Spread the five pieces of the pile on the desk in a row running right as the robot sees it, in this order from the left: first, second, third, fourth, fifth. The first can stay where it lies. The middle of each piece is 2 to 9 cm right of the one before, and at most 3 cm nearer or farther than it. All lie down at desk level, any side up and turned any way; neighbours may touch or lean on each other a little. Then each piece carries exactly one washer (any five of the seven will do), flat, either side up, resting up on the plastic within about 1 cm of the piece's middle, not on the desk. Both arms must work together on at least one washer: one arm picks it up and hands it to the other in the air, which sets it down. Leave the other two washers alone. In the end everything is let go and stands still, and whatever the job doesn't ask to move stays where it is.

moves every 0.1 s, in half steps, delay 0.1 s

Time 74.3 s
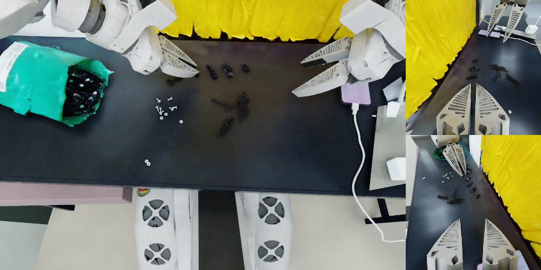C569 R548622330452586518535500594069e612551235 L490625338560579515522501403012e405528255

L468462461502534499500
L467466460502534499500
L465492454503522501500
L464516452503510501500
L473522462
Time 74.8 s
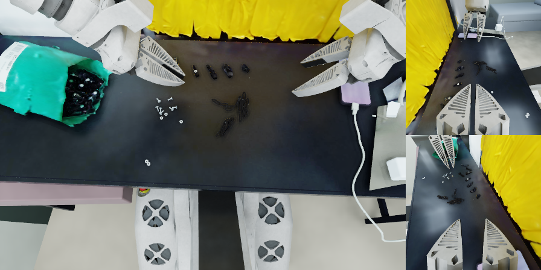C569 R548622330452586518535500594069e612551235 L483619326562578500497502400012e401524254

L478528468e480494485
L481530471e483494486
L482518477
L488514481
L491518480
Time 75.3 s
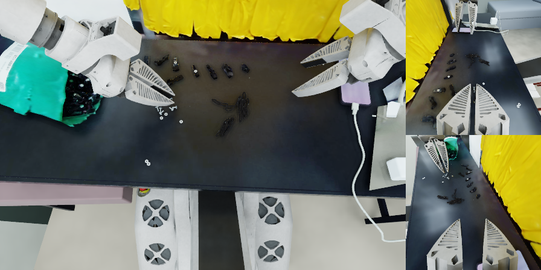C569 R548622330452586518535500594069e612551235 L477626318561579499496503400012e396524249

L495516485
L497514488
L499512492
L499512492
L498510494
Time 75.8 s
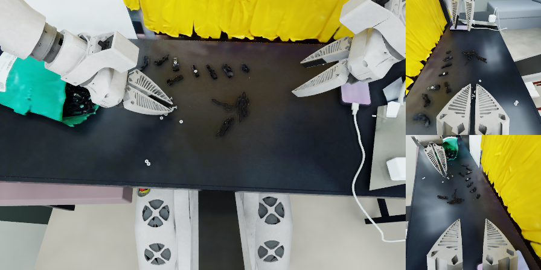C569 R548622330452586518535500594069e612551235 L476629315562579499496502400012e395525247

L498510494e501492502
L498510496e502492506
L499498509
L499496509
L502498504
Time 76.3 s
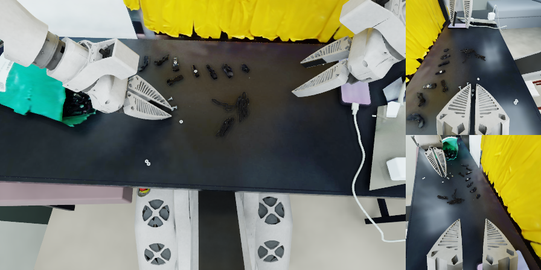C569 R548622330452586518535500594069e612551235 L475632314561579499495502400012e395524247

L502498504
L502498504
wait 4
L502502499
L502504499
L502506499
L499506498
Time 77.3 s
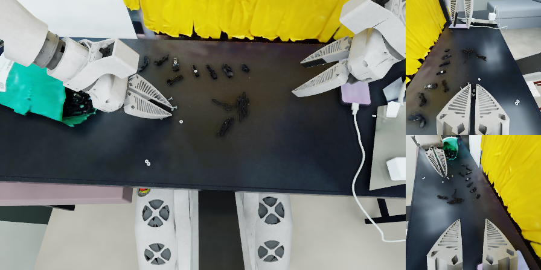C569 R548622330452586518535500594069e612551235 L476632315562579499496502400012e395524248

L499506498
L499506498
L498506496
L498508496
L498506496
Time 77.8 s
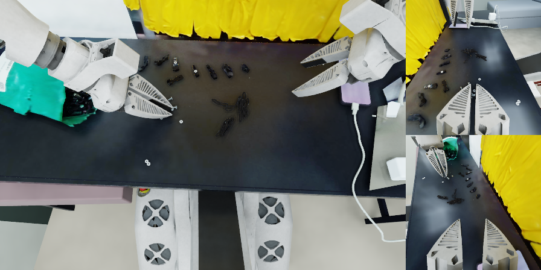C569 R548622330452586518535500594069e612551235 L476632315562579499496502400012e395525248

L499504498
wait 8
L500502500
hold
hold
hold
hold
hold
hold
L500502500
hold
hold
hold
hold
L500502500500500500493
L500502500500500500493
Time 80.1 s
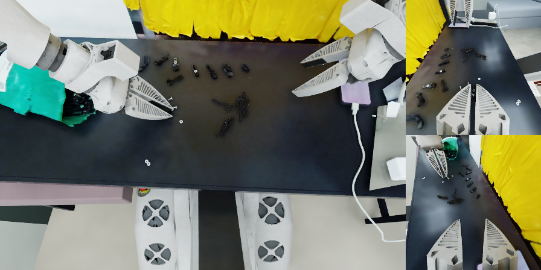C569 R548622330452586518535500594069e612551235 L476633314562579499496502400010e395525248

hold
L498500501
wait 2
L501486502
L502472506
L523458527500496500500
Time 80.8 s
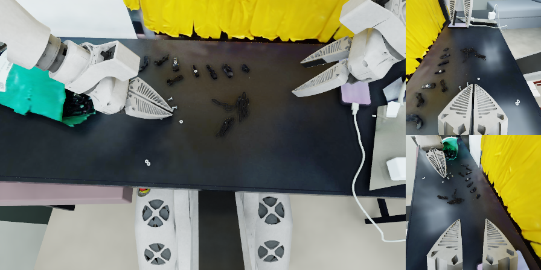C569 R548622330452586518535500594069e612551235 L476632314562579499495502400002e396525248

L544448546499492498500
L559464555501492497500
L558484558501492497500
L553492551499494498500
L555494552500494500500
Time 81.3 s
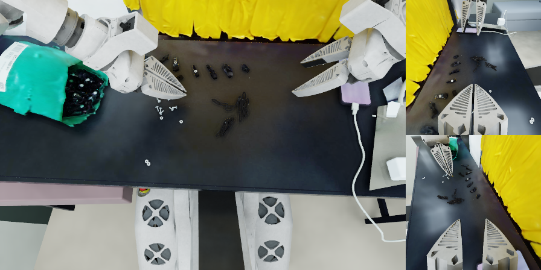C569 R548622330452586518535500594069e612551235 L485627325562579502501502400002e402524254

L559496555502492499500
L555496552501492497500
L548498545499494498500
L543496538
L537494530501496497500
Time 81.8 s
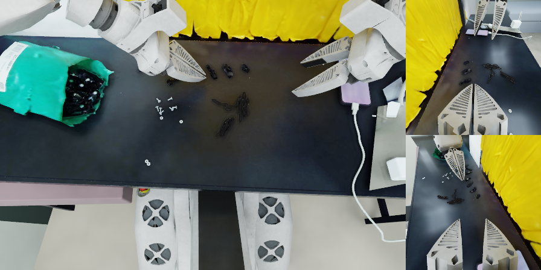C569 R548622330452586518535500594069e612551235 L497629337561579506508501400002e415526262

L531494526
L523496523
L516494513
L512496508
L508500509500498500500
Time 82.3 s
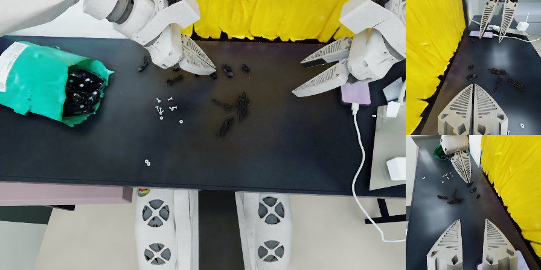C569 R548622330452586518535500594069e612551235 L502629341562578507509502400002e422526265

L510502509
L510502509
L508502508
L507500506
L505502502
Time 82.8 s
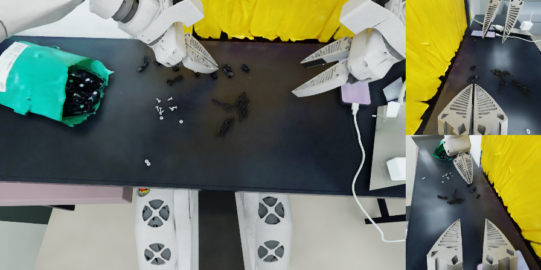C569 R548622330452586518535500594069e612551235 L503630343561579508510502401002e424527266

L504506498
L503504497
hold
hold
hold
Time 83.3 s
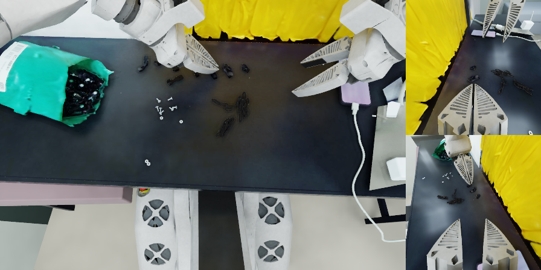C569 R548622330452586518535500594069e612551235 L503631343562578508510502401002e425527266

L502498499500500500510
L502498499500500500510
L500498500500500500507
hold
hold
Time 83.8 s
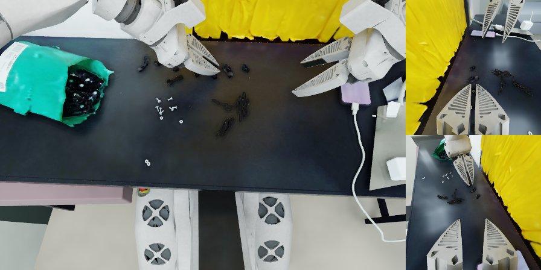C569 R548622330452586518535500594069e612551235 L504631343562578508510502401011e425527266

hold
L497486497
L493472494
L479458483501514502500
L468452470502528504500
L459454465502536506500
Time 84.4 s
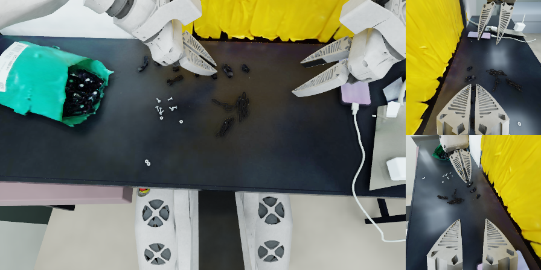C569 R548622330452586518535500594069e612551235 L500625338561579501500502400011e422524265

L456454464502536506500
L458454464503536507500
L460456463503536507500
L453470462502532506500e500462504
L451484458502526504500e494456502
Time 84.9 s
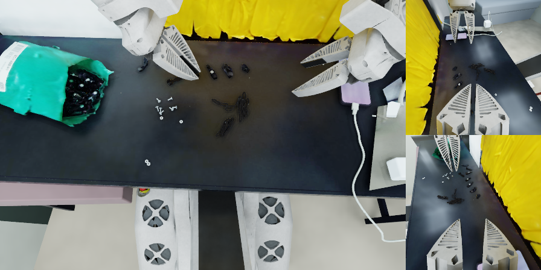C569 R548622330452586518535500594069e612551235 L489617326553583483469501405011e420517266

L453500466503514501500
L459516470504504500500
L463534464
L463538464
L467538469e478498490
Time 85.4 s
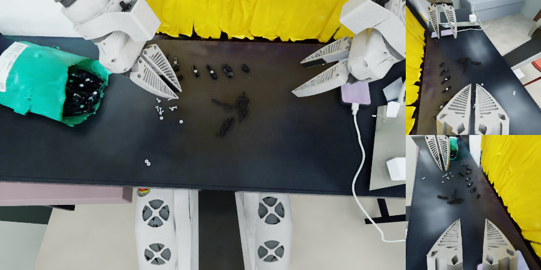C569 R548622330452586518535500594069e612551235 L480621319552584482464502407011e414514263

L473532473e489494494
L486512487
L492506491
L492512491
L492514492
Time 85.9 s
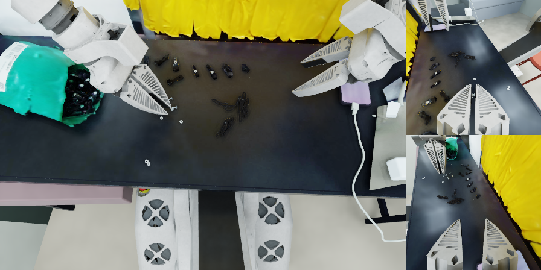C569 R548622330452586518535500594069e612551235 L474627313552584482464502407011e410514261

L494516492
L494514492e509496505
L494512492e509492507
L500498504
L503500507
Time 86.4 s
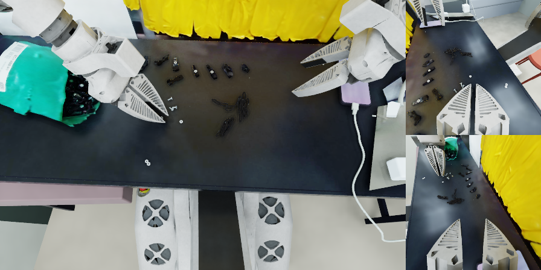C569 R548622330452586518535500594069e612551235 L472631311551584481464501407011e411514261

L503506503
L504506500
L502504499
hold
hold
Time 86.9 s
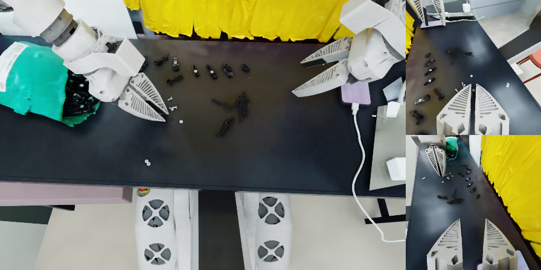C569 R548622330452586518535500594069e612551235 L472632311551584482464502407011e411514262

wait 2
L504502498
L504504498
L504504498
L502504499
hold
L500502500
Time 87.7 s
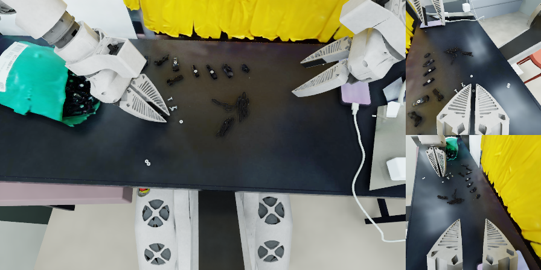C569 R548622330452586518535500594069e612551235 L473632311552584482464502407011e412514262

Le512494508
L500502500e514492507
L502498504
hold
hold
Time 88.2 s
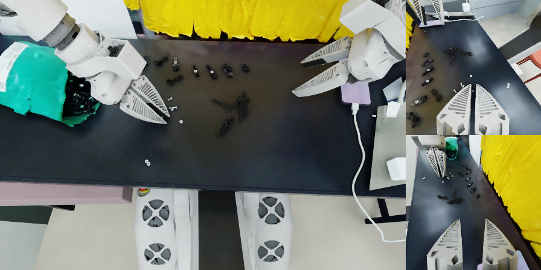C569 R548622330452586518535500594069e612551235 L473633311552584481464502407011e413514263

L502500504
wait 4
L501500502502500499495
L501500502502500499495
hold
hold
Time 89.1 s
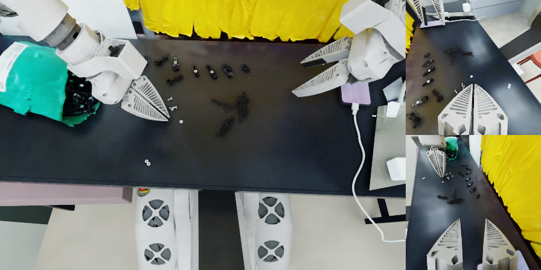C569 R548622330452586518535500594069e612551235 L473633311552583482464502407002e413513263

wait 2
L502484504
L508466508
L529462522500490500500
L550464535499482498500
L553468538499482498500
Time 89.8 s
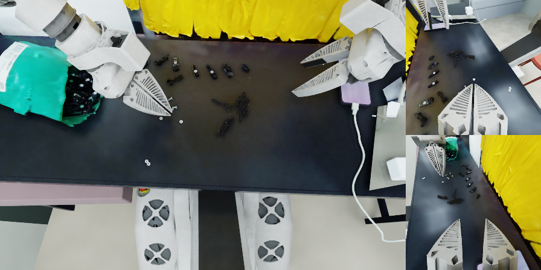C569 R548622330452586518535500594069e612551235 L478628314553583485469502405002e413510263

L559482540500482500500
L564494542500482500500
L568498542500482500500
L544500527500488500500
L543504525500486500500
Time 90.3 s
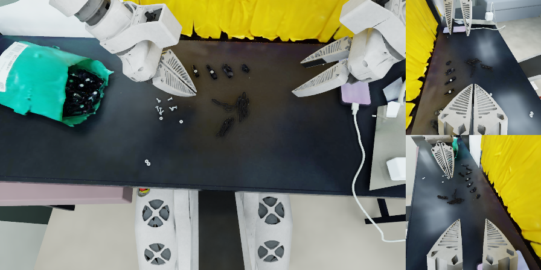C569 R548622330452586518535500594069e612551235 L490625323554584492482503402002e418509265

L556504535499482498500
L570504537497480499500
L545504524498488501500
L543504525498488501500
L555504537499482498500
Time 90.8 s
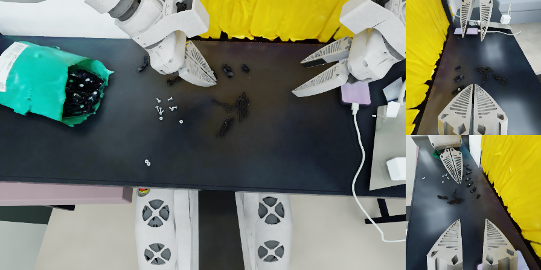C569 R548622330452586518535500594069e612551235 L503626332555584500496502400002e426510268

L568506541499480498500
L544506522498488501500
L544506520498488501500
L548504530500484500500
L550504526499486498500
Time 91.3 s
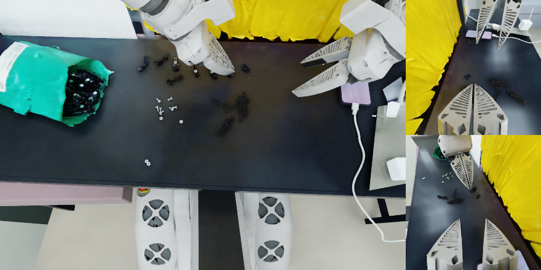C569 R548622330452586518535500594069e612551235 L515627341554584508510503401002e436512270

L541504519497490499500
L530504513497492499500
L525506509499494498500
L521510508
L518510507500496500500
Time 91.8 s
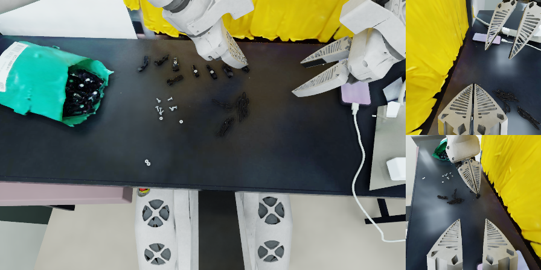C569 R548622330452586518535500594069e612551235 L521628345554583511515503401002e443514271

L519506505
L515504504497496499500
L513504505
L513504501
L510506498
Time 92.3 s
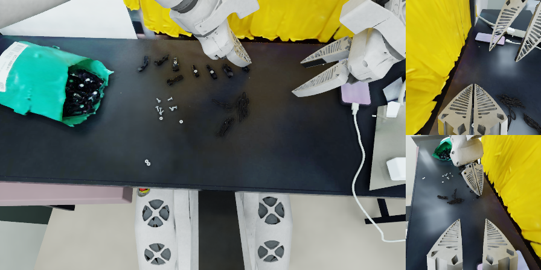C569 R548622330452586518535500594069e612551235 L524630347553584512518502402002e448516271

L507508497
L506506498
L505504496
L503500497
L503500497
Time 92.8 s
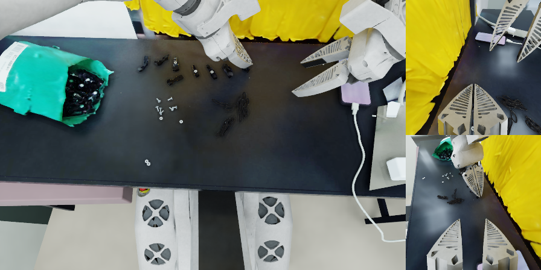C569 R548622330452586518535500594069e612551235 L524631346554583511518502402002e449517271

hold
hold
L502500499500500500510
L502500499500500500510
L502500499500500500507
hold
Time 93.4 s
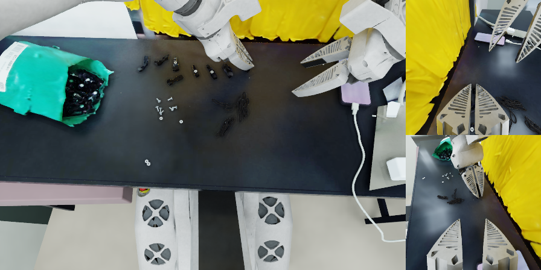C569 R548622330452586518535500594069e612551235 L525631346554583511518502402011e448516271

hold
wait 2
L494486496
L490470491
L470452480503490492500
L471460482503488492500
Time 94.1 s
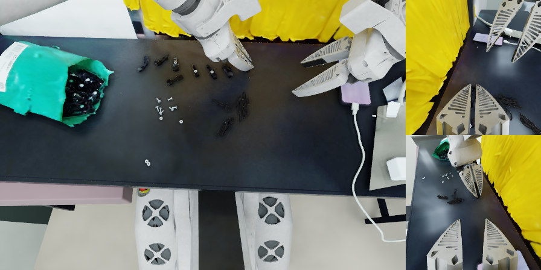C569 R548622330452586518535500594069e612551235 L524628344555583512518502402011e442514270

L448454466502482490500
L438438453504478485500
L420432441505474481500
L422462446503480486500
L428494450501488493500
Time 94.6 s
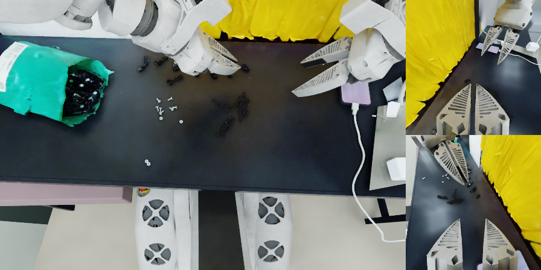C569 R548622330452586518535500594069e612551235 L510615332561575526536503407011e409508260

L440508452500494496500
L444520452
L446532456e452522453
L448538455e457524455
L467530464
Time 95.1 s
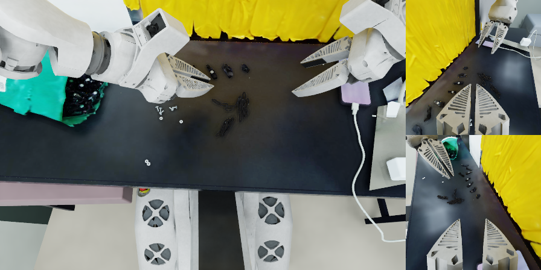C569 R548622330452586518535500594069e612551235 L496620322562574528538503408011e394510248

L469526468
L468524466
L464528463
L472522471
L482516477
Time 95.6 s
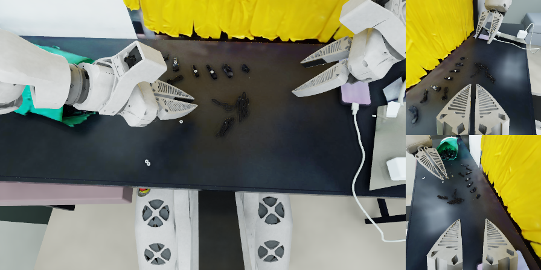C569 R548622330452586518535500594069e612551235 L489625315561574528538503408011e389512242

L486514482
L489516485
L489516485
L492514486
L493510488
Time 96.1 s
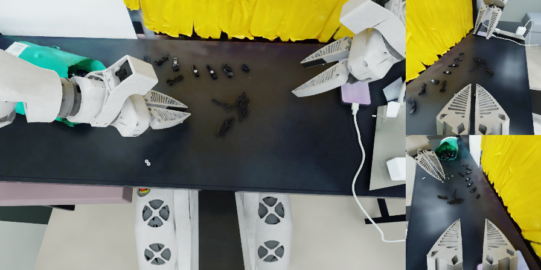C569 R548622330452586518535500594069e612551235 L486628312562574528538503408011e387513240

L495510489
L496508491
L499510492
L499512494
L498510496
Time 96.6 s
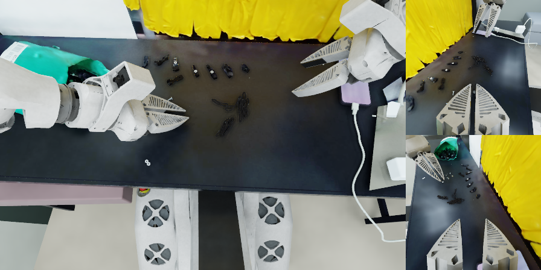C569 R548622330452586518535500594069e612551235 L485630311562574528538502408011e387514239

L499506498
L499504498
L501504497
L501504497
hold
hold
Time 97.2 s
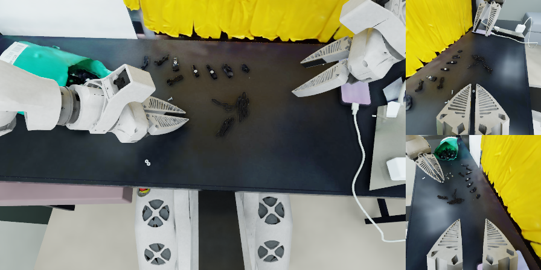C569 R548622330452586518535500594069e612551235 L485631311562574527538502408011e387515239

hold
L500502500
L499506498
L499506498
L500506500
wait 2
L498502501
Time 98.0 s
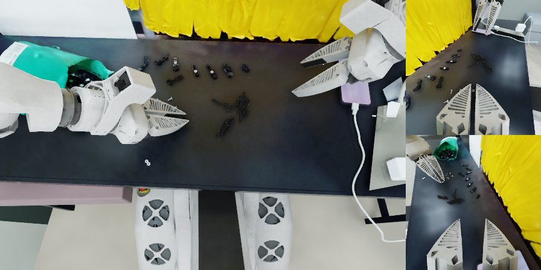C569 R548622330452586518535500594069e612551235 L485633310562574527538502408011e387515239

hold
hold
hold
hold
hold
L500502500
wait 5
L500500500500498500494
L500500500500498500494
hold
hold
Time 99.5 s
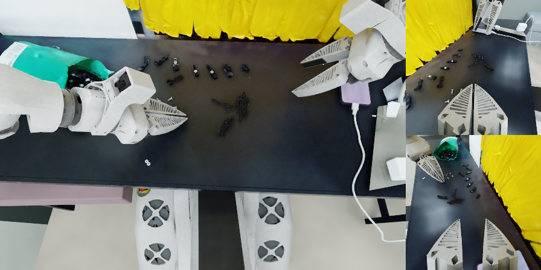C569 R548622330452586518535500594069e612551235 L485633311562574528539503408002e387515239

hold
hold
L500486500
L501472502
L507460506
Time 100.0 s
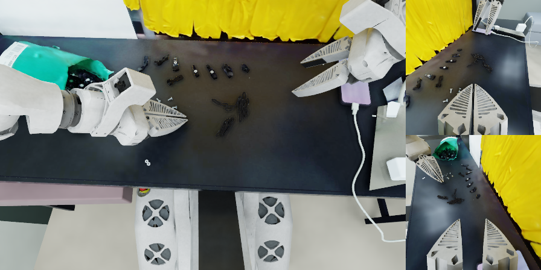C569 R548622330452586518535500594069e612551235 L485631310561574527539501408002e387514239

L512456512
L511468510
L507478510
L503488507
L501490508
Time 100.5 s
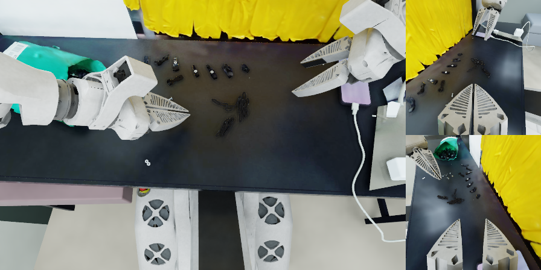C569 R548622330452586518535500594069e612551235 L486626310562574527539501408002e386512238

L501492506
L501492506
L501494506
L501494506
L501494506
L502496504
hold
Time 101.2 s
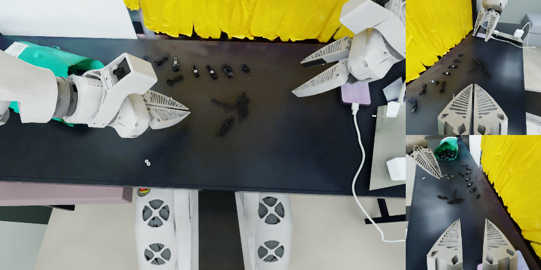C569 R548622330452586518535500594069e612551235 L487625311562574528539502408002e386512238

hold
hold
R489494496502500506460 L504488500492498491500
R482488493505500511460 L507476501481494480500
R469480483510500518467 L507470506476490475500
R460476478514500522492 L506470504476490474500
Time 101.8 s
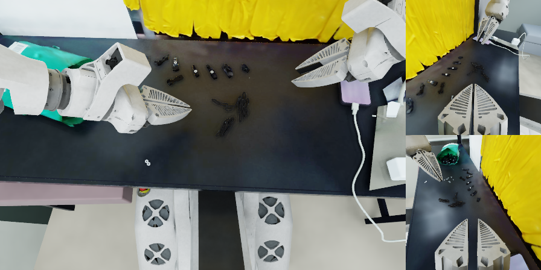C569 R545619330447582521535499593023e613551232 L488621311567570523541490409002e386512239

R456480469515500524500 L507468501476490474500
R457482466515500524500 L505470502476488474500
R457482466513500525500 L507470501473490473500
R455482467514500527500 L507472501473490473500
R453480468516500526500 L508470503473490473500
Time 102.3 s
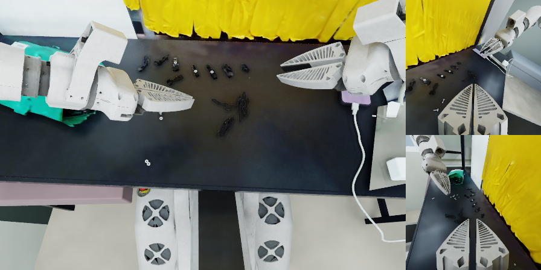C569 R532608325429562534537492592017e620553216 L490611312583554515543457421002e387514240

R453482466516500526500 L506472499474490474500
R453480468514500527500 L506474499474490474500
R453478468514500527500 L506474499473490473500
R452474470514500527500e487536449 L506474499473490473500
R451472471514500527500e479544450 L506474499474490474500
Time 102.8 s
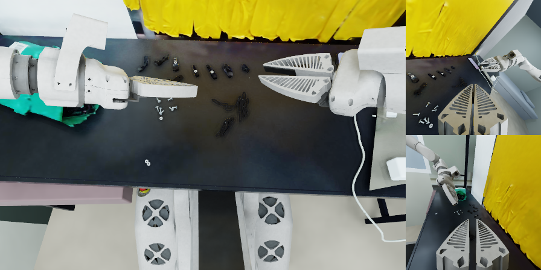C569 R521600320418538542540487591017e620557203 L492601313593535513535430438002e390517243

R448474470515502529500 L508474499474490474500
R449470472516502528500 L508474499473490473500
R452468475516502528500 L507474497471490473500
R453468477516502528500 L507474497471490473500
R453470477515500529500 L508472499473490473500
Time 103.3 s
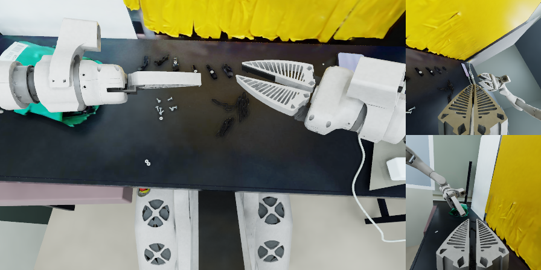C569 R508591314412512546544484588017e614567194 L494592314598515516520411460002e391522244

R454468479514500527500 L508474499474490474500
R468478486510502518500 L506480498478492479500e499526492
R483488492507502510500 L503488497485496485500e499522492
R491496495502500506500 L501502493487496490500
R491498495502500504500 L502498495490496491500
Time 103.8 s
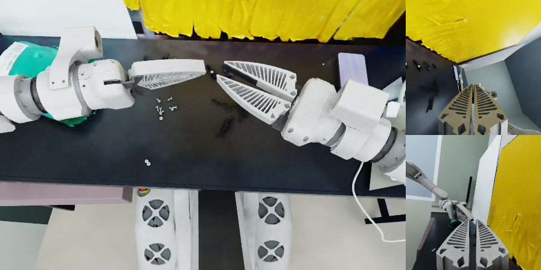C569 R502586311412496547547483587017e607574191 L495586314598502520507403475002e392526243

R491496493502500504500 L503492497492496491500
R494498496 L499498498493498494500
R494500496502500504500 L501496497493498494500
R494500496 L500492500492498492500
R497500497 L501498497496498495500
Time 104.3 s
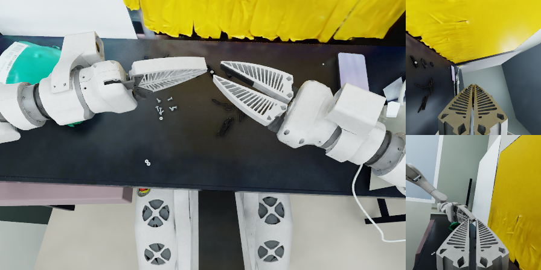C569 R500585310412493547548484586017e605576190 L495585314597497523501402481002e392528243

hold
hold
hold
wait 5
R496502502
R493502503
